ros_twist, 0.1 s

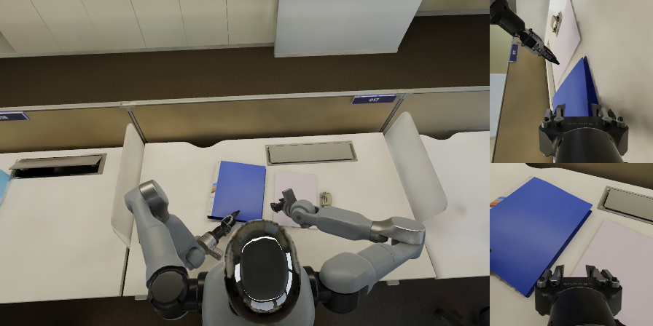R 453 -140 53, 53 22 -82, 39 -92 1, 44. L 398 47 39, 69 -63 -37, -32 20 -93, 52. Camera -108 33 1344, 52 -2 -85, -5 -100 0

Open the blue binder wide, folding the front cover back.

right_twist: {linear: {x: -0.005, y: 0.000, z: -0.004}, angular: {x: 0.00, y: 0.00, z: 0.00}}
right_gripper: {position: 0.044}
left_twist: {linear: {x: 0.011, y: 0.022, z: 0.071}, angular: {x: -0.46, y: 0.09, z: 0.17}}
left_gripper: {position: 0.052}
